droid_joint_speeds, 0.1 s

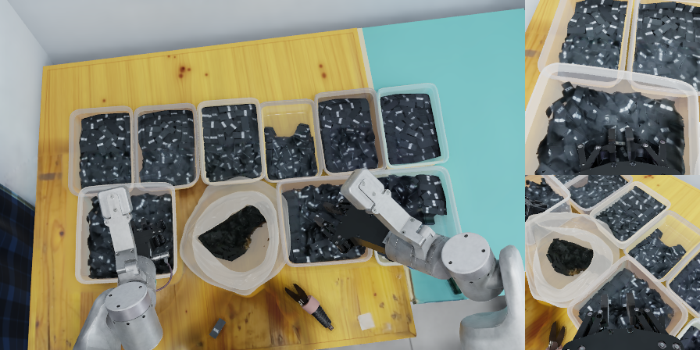R joints -5 25 5 -112 -7 44 61, 423 -177 140, 51 58 -64, 73 -68 -3, 21. L joints -4 13 29 -100 -50 41 53, 473 145 41, 68 8 -73, 12 -99 0, 12. Camera 241 -43 1020, 29 -4 -96, -15 -99 0

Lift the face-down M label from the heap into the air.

[-0.06, 0.00, 0.10, 0.02, 0.14, -0.26, 0.11, 0.60, 0.00, -0.02, -0.05, -0.14, -0.07, 0.15, 0.11, 0.95]
